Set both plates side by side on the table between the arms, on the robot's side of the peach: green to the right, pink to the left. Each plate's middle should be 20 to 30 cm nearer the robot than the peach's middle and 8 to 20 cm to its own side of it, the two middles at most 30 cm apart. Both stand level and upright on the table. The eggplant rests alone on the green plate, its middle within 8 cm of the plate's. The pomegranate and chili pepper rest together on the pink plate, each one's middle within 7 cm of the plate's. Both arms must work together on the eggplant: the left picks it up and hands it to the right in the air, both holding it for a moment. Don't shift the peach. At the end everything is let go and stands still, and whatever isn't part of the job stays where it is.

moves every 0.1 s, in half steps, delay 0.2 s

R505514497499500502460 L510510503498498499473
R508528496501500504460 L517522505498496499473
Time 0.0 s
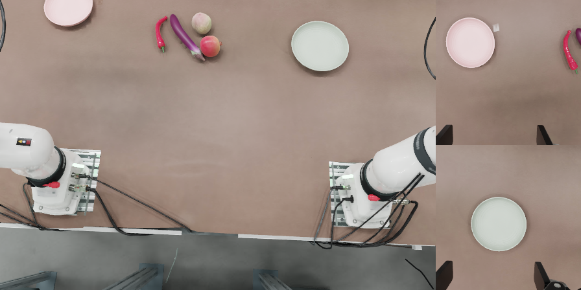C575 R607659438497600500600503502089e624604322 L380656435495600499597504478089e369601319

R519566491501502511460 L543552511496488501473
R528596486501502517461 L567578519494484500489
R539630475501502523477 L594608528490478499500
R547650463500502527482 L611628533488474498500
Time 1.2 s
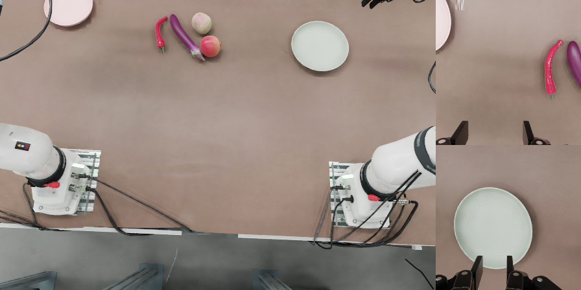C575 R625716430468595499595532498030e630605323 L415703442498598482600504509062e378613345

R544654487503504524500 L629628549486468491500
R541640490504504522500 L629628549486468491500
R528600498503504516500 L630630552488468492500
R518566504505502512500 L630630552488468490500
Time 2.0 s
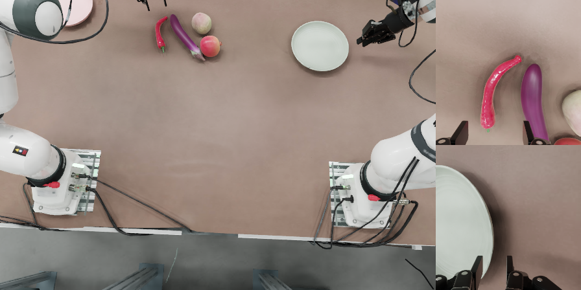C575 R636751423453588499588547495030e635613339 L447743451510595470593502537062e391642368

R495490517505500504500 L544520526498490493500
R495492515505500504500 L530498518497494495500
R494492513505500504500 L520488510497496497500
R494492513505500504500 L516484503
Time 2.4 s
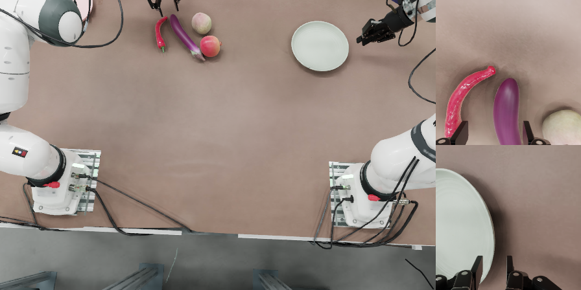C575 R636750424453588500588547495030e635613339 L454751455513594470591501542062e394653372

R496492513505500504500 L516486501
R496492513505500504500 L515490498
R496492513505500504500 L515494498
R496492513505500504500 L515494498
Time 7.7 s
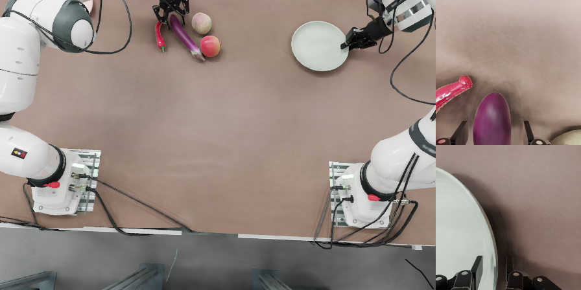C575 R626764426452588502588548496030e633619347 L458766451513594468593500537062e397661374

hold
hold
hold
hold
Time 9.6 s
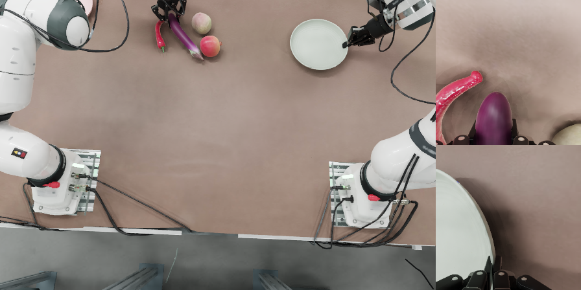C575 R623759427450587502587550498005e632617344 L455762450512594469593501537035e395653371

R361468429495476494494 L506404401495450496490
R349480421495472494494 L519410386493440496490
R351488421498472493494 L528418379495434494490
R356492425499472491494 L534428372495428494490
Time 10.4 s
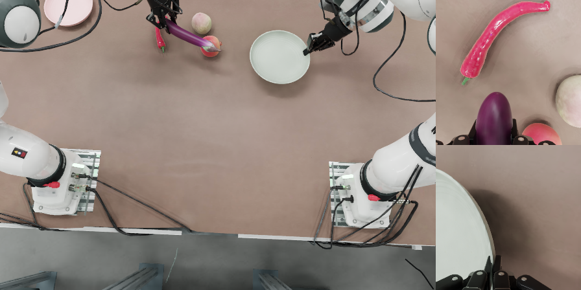C575 R577753411450585487583552521005e620612336 L460740425526595480561500579035e389619349

R362490440502474492494 L543460369497418495490
R373496450502476492494 L539468384497426495490
R385504459502478492494 L534476400497434495490
R415518477502484492494 L527480429497450495490
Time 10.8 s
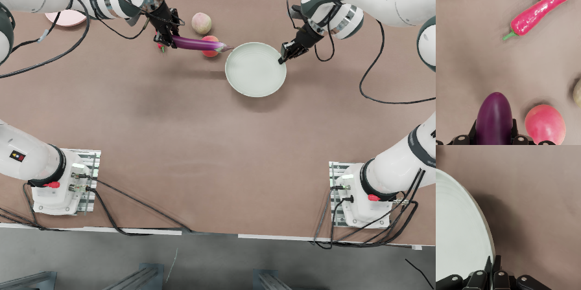C575 R554752400452586480579552533005e614612335 L465736406531595492527499596035e387609333

R440532491502488492494 L524482451495462494490
R471544506502494492494 L520482475495476494490
R490550512502498494494 L522482490496484492490
R498546514502498494494 L524482497496488492490
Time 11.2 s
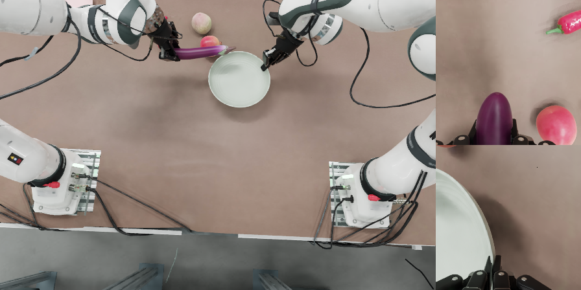C575 R542754395455586477577551539005e609613335 L466736397531595499509498600035e386605325

R500540515 L526484498496490492490
R498532514 L526484498496490492490
R496528513 L526484498496490492490
R496524513 L526484496496490492490
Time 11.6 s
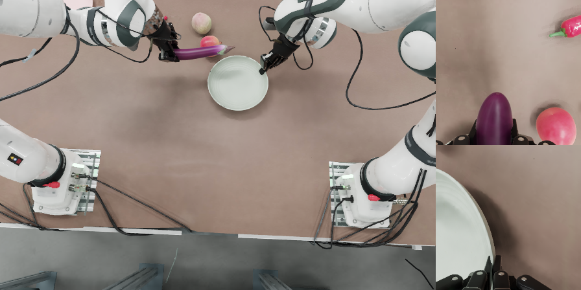C575 R542759395456587476578550538005e608616338 L466735397531595499508498600035e386604324

R494522513 L526484496496490492490
R494518513 L526484496496492492490
R494514513 L526484496496492492490
R494510511 L526484496496492492490
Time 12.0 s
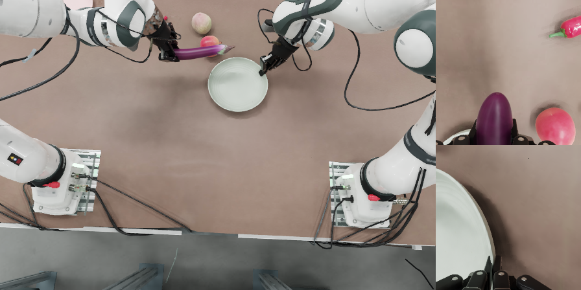C575 R542762395457587476578550539005e607617340 L465736397531595500508498600035e386604324

R494508511 L526484496496492492490
R494506511 L526482496496492492490
R494506511 L526482496496492492490
R496506511 L524484497495494494490
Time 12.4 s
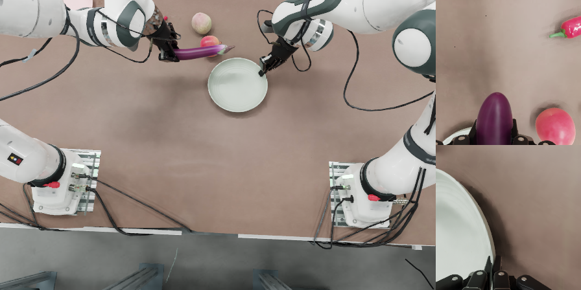C575 R542763395457587476578550539005e607618340 L466735397532595499507498600035e385604324

R496506511 L521486498495494494490
R497506510 L521488498495494494490
R499504508 L521488498495494494490
R499504508 L521488498497496495490
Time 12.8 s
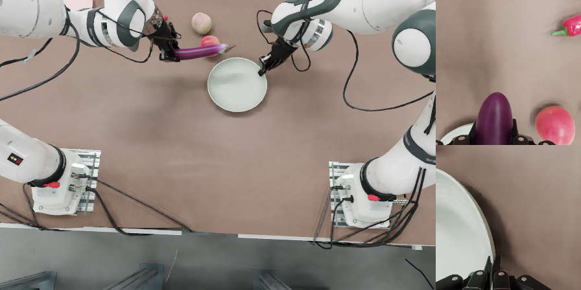C575 R542763396457587476578549539005e606618340 L466735397532595499506499600035e385604324

R500504506 L521488498497496497490
R502504507 L521488498497496497490
R503504505 L521488498497496497490
R503504505 L520488498497496497490
R503504505 L519488500497496497490
R503504505 L519488500497496495490
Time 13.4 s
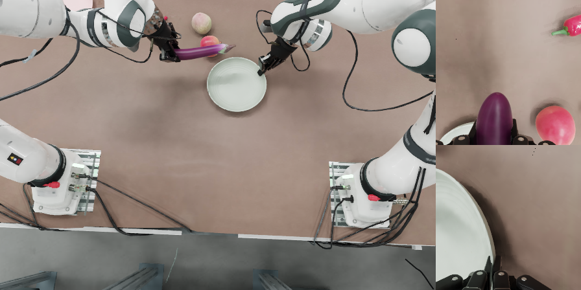C575 R541763396456587477577549540005e606618341 L467735396532595499506499600035e385604324

R503504505 L516488501
R503504505 L516490501
R503504505 L516490501
R505504504 L516490501
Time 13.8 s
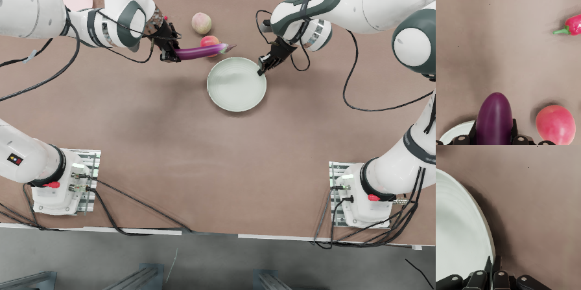C575 R541763396457587477577549540005e607618341 L467735396533594499505499600035e385604323

R505504504 L516490501
R506504502 L516490501
R506504502 L514492502
R506504502 L510494501
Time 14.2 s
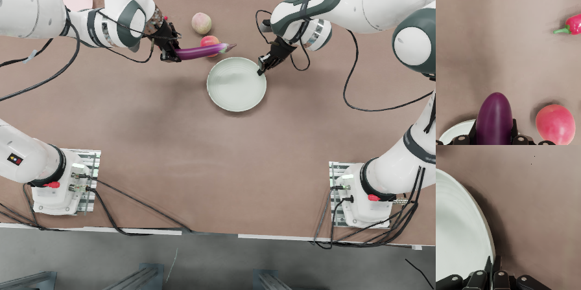C575 R541763396457587476577549541005e607618341 L468734396534594499504499600035e385604323

R506504502 L506498502
R506504502
R506504502
R504502501
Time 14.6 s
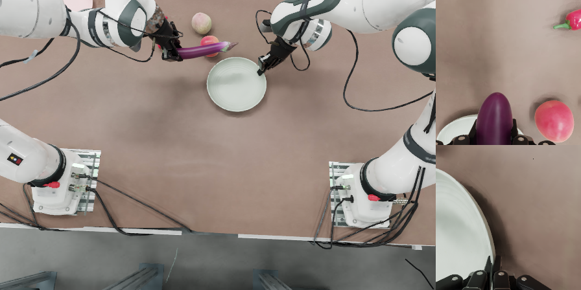C575 R541763396457587477577549541005e607618341 L469733397535594499504499600035e386604323

R504502501
hold
R504502501501502498540
R504500501501502498540
R502500501501502498540
R499498496498502499540
R502488494496502501540
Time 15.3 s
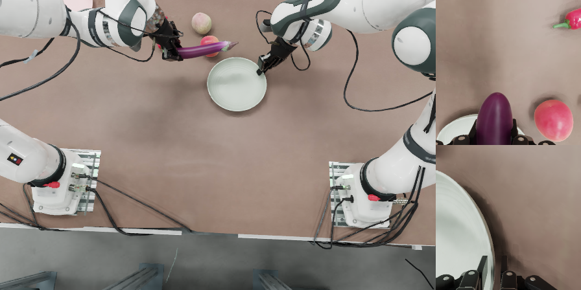C575 R542764398457588478577548541033e607619342 L469733397535594500504499600035e386604323

R505478497496502501530
R508452501500496500516
R509426505503490499500
R495394503511474499500
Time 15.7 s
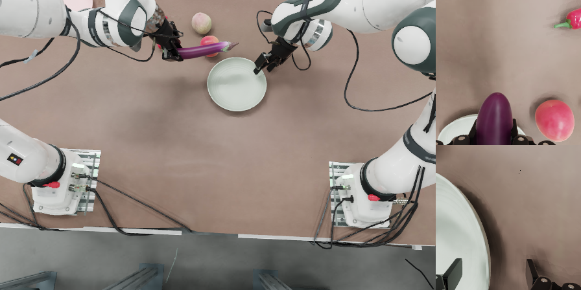C575 R543764399458588478578547542076e607618341 L469733396535594499504500600035e386604323

R479370500518462497500
R458364493527446500500
R439366487534436500500
R426380481538428506500
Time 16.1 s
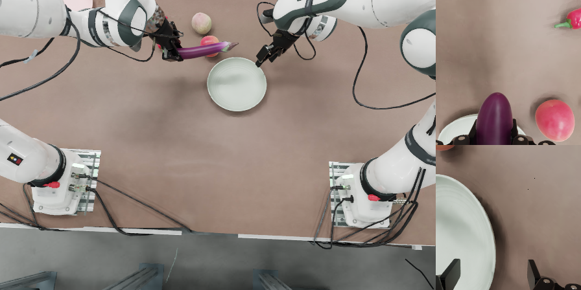C575 R542751403463591481570541559076e609614336 L469733396535594499504500600035e386604323

R423394480539424508500
R424408482539424515500
R426418489539424516500
R427428494539426523500
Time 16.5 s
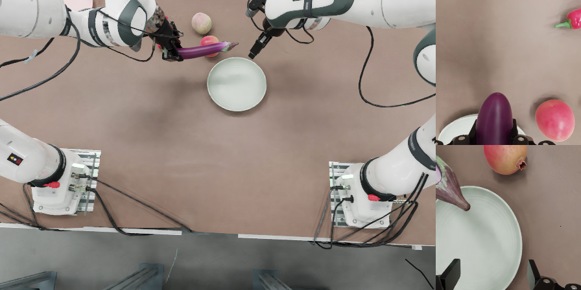C575 R529734404465593489537525589076e609609328 L469733396535594499504500600035e386604323

R424436495536426526500
R418450493530432531500
R411462491523436534500
R404484486516452530500
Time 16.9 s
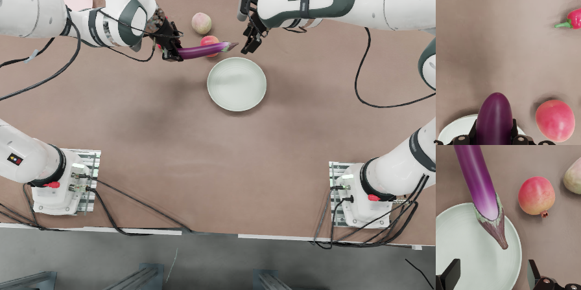C575 R520727405460591493503509600076e609609327 L469733396535594499504500600035e386604324

R396504484509464526500
R389526480503478518500
R386540477498488512500
R398540478497494510500
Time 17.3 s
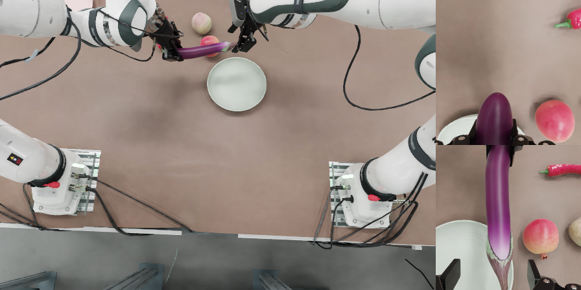C575 R508726403452587491481500598076e606611330 L469734397535594499504500600035e386604324

R412538479496496507500
R436526482496498505500
R456514486
R472502489
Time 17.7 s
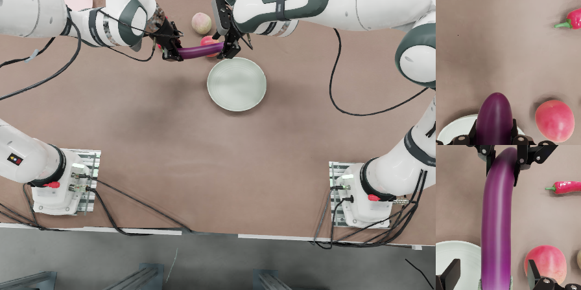C575 R497734402450586490479499598076e602616335 L469734397535594499504500600035e386604324

R481494488
R483492486
R484492484
R486492485
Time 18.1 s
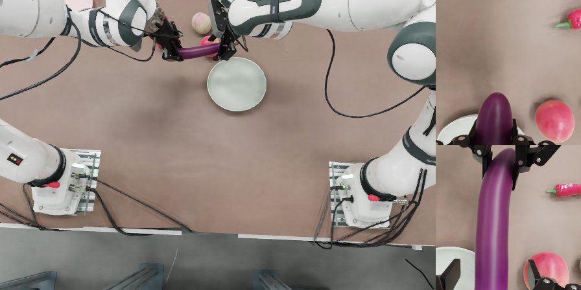C575 R495735402449586490479499598076e600618337 L469734397535594499504500600035e386604324

R486492485
R486492485
R486492485
R486492485
R486494485
R490494486
R494496492
R499496496
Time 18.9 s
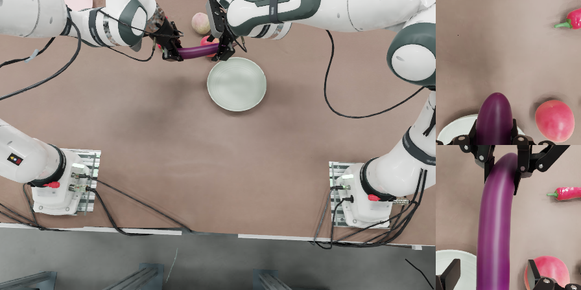C575 R494734401449586489478499598076e600618337 L469734397535594499504500600035e386604324

R501496498
R501496496
R501496496
R501498496
R501498496
R501498496
R501498496
R501498496
R501498496
R501498496
R501498496
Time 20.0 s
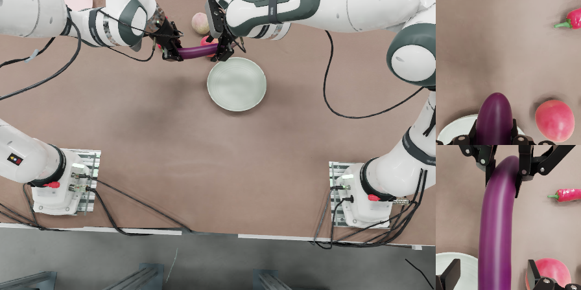C575 R493734401449585489479500598076e600618336 L469734397535594499504500600035e386604324

R501496496
R501496498
R501496498
R500496500
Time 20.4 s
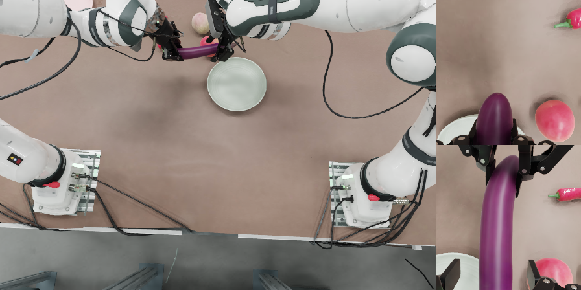C575 R493734400449585489479500598076e599618336 L469734397535594499504500600035e386604324

R502496501500492500460
R503496503500484500460
R505496506500482500460
R505500510502480501460
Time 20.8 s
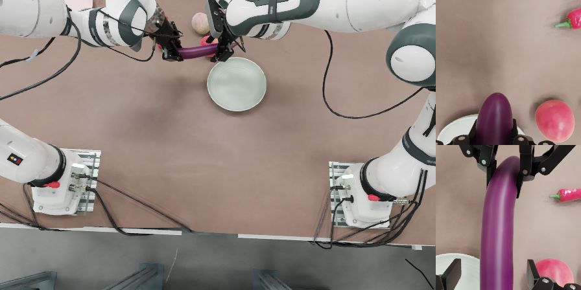C575 R493734399449585487478502597056e599618337 L469734397535594499504500600035e386604324

R506504508502484501461
R505506506503486499466
R505506504504488499467
R505506504504488499468
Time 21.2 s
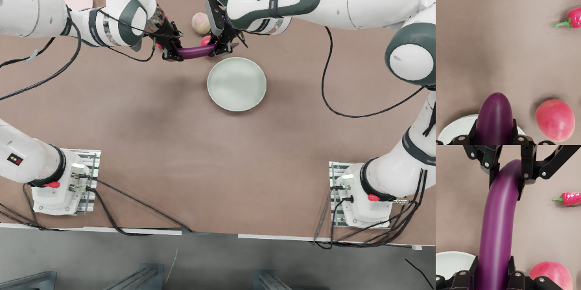C575 R493733400449585485474502597032e599618337 L469733397535594499504500600035e386604324

R506506502504490499468
R506506502504490499490
R506506502504490499490
R506506502504490499490
R506506502504490499490
R506506502503490499490
R506506502503492499490
R506506502503494499490
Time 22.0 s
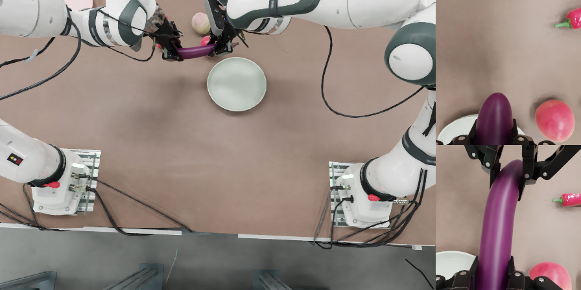C575 R493733401449585484472501596032e599618337 L469733397535594499504500600035e386604324

R506506500
R506506500
R506506500
R506506500
R506506500
R504506499
R504506499
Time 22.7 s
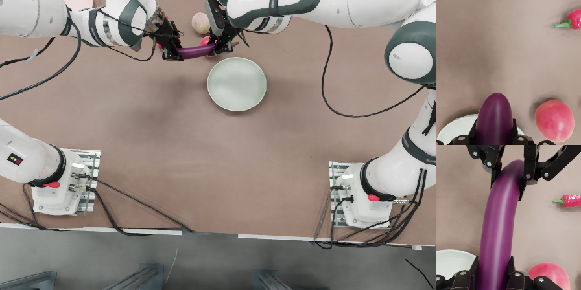C575 R493733401450585484471501596032e600619338 L469733397535594499503500600035e386604324

R504506499
R504506499
R504506499
R504506499
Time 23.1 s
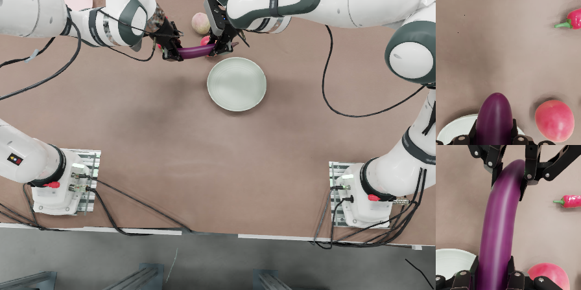C575 R493733401450585484470500595032e600619338 L469733397535594499503500600035e386604324

R504506499
R504504499
R504504499
R504504499
R504504499
R504504499
R504504499
R504504501
R504504501 L497498501500502500525
R504502501 L497498501500500500526
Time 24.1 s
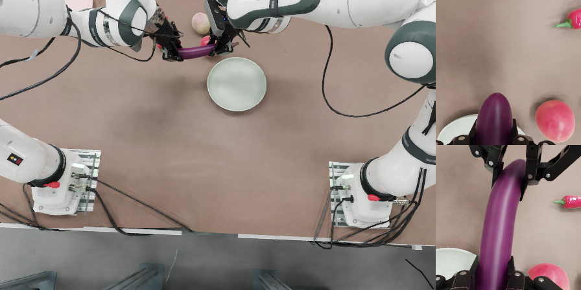C575 R493733401450585484469500595032e600619338 L469734396535594499504500600035e386604324

R504502501 L497498501500500500525
L498498499499500502520
R494492500 L496488499497498501507
R489484501497506503490 L495480496
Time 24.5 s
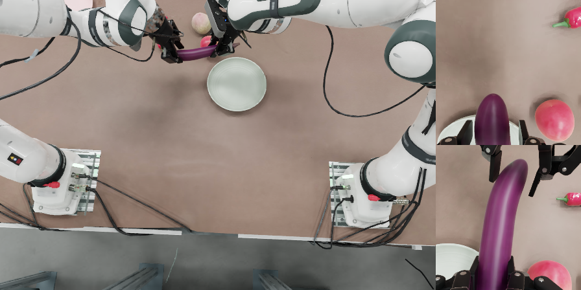C575 R495736401452586483467500594032e600619339 L469734397535594499505499600060e386604324

R500486500497500501490 L482456498
R511490497498494499490 L466436500499498502500
R545504495501480496490 L435434507501500504500
R573514494504470493490 L406438512502504507500
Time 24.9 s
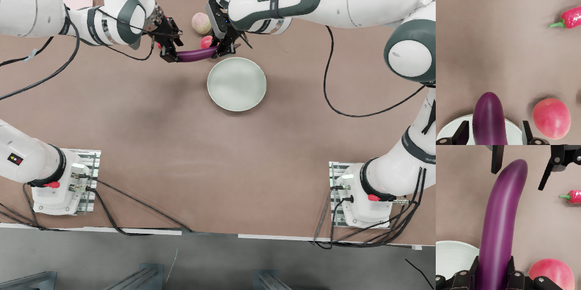C575 R496736400452586482465501594032e601619339 L468730398535594500505498600060e384603322

R610528491506456487490 L369468522505506512500
R632536487509446484490 L346496529508508513500
R631538485511448487490 L334518536510510516500
R619536483512452489490 L331532537512512514500
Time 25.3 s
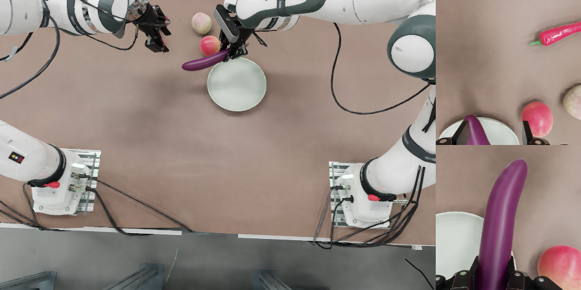C575 R511743399463589474445501583032e603619341 L453724404533594504508493599060e379601317

R587532483509466492490 L334534542512512514500
R560528483508476494490 L336532547515512513500
R529520488506488495490 L340530548517512514500
R510516495 L341530551517512512500
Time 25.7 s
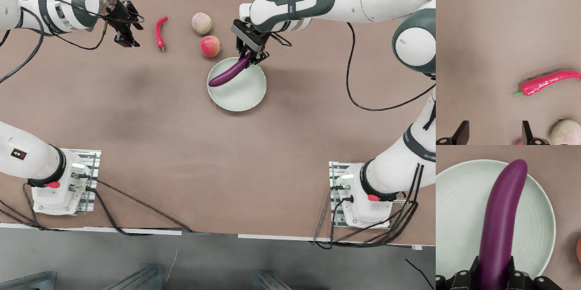C575 R528753397475592470426502567032e606619342 L423730413528596509517485597060e374600316

R497514501 L343532551517512512500
R491516508504504501490 L347534552515512511500
R489518509504506501490 L355536553514512509500
R488518511506506502490 L365540556515512507500
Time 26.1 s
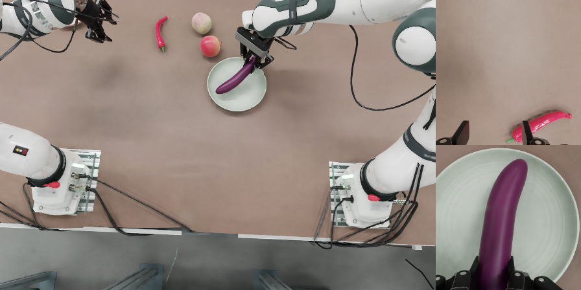C575 R529755396476592469424502565032e606620343 L401733420524596517525477594060e371601318

R488514511506506502490 L374544559513510504500
R488512511506506502490 L380546561511508504500
R488506511504506501490 L385544564511508504500
R488502511504506501490 L386542569512508502500
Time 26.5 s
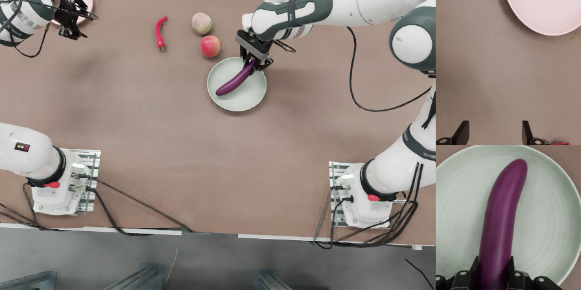C575 R529758396476592469424502565032e606621344 L379737426522595523534470589060e368602322

R488498511504506501490 L385542573512508502500
R488496513506506502490 L382544574512508502500
R488494513506506502490 L377546577515510500500
R488494513506506502490 L372548579515510500500
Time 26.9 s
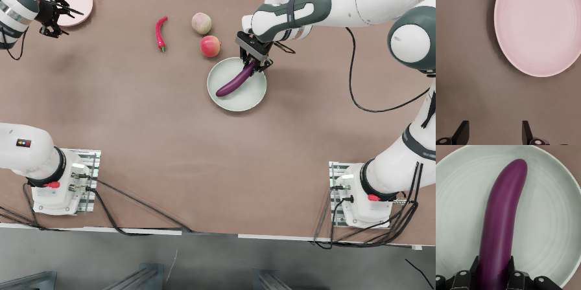C575 R530759395476592469424502565032e606622345 L360741433521593530540464584060e365604330

R488494511504506501490 L378546575513510498500
R488494511504506501490 L389544574511510497500
R488494511504506501490 L421536563508508494500
R488494511504506501490 L450530553504504493500
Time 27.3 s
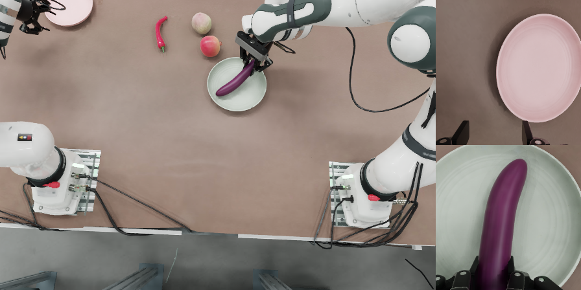C575 R529759396476592469424502565032e606622345 L339746441521591536547458578060e361608339

R488494511504506501490 L481522540502502492500
R489494509504506501490 L501516532501500492500
R490494505 L511510524499498491500
R493494502 L512508521499498491500
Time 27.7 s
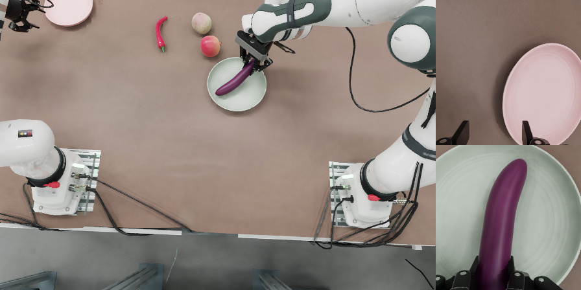C575 R529759397475592471425501566032e606622345 L331749445521590538550457575060e357612344

R494494500 L513508519499496491500
R494494498 L511510518499496491500
R494494498 L511510518499496491500
R494494498 L511510518498496493500
R494494498 L512510516498496493500
R494494498 L511510518498496493500
R494494498 L512510516498496493500
R494494498 L511510518498496493500
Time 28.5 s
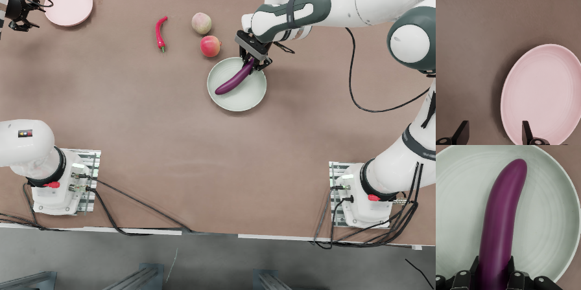C575 R529759397475593472425500566032e605622345 L331748445522590538550456575060e357612344

R494494498 L511510518498496493500
R496494499 L511510518498496493500
R498494499 L512510516498496493500
R498494499 L512510516498496493500
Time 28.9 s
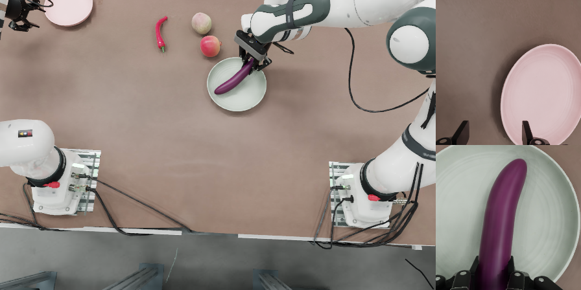C575 R528759397475593472426500567032e605622345 L331748445522590538550456575060e357612344

R500496500 L510510516498496493500
R500496500 L510510516498496493500
L510508514498496493500
L508508513498496493500
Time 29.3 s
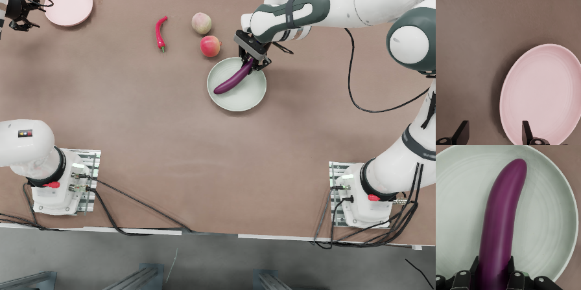C575 R528759397475593472426500567032e605622344 L331749446522590538550456575060e357612345

L508508513498496493500
L508508513498496493500
L508508513498496493500
L507508513498496493500
L507508511497496495500
L503508509
L504508508
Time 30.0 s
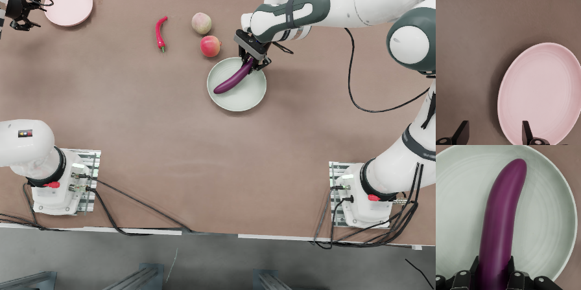C575 R528759397474593472426500567032e605622344 L332749446523590538550456574060e357612345

L504506508
L504504508
L504504508
R503500497500500500540 L505510510499496496470
R503500497500500500540 L507518511499496496470
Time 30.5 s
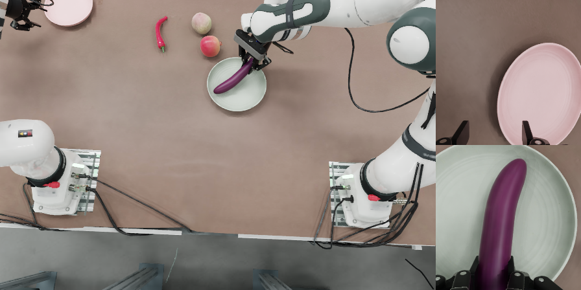C575 R528759397474593472426500567032e605622344 L332749446523590538550456575060e357613346

R503500497500500500540 L511534518499496497470
R503500497500498500540 L514546523499498497485
R504492499501498498533 L518558531
R508484502501498498520 L516566535
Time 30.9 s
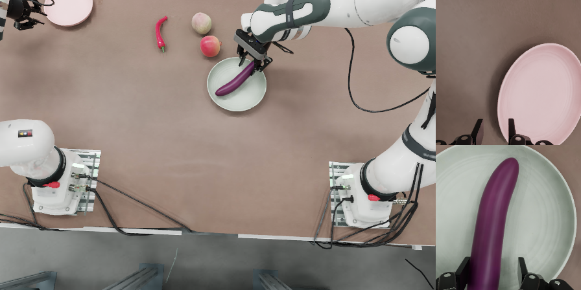C575 R528759397474593472426500568069e605621344 L333751447524589538548455575030e357614348

R510464509499500497507 L512562535
R514444517499502497500 L509556532
R501424532499512497500 L506544529
R486410546501522498500 L503532524
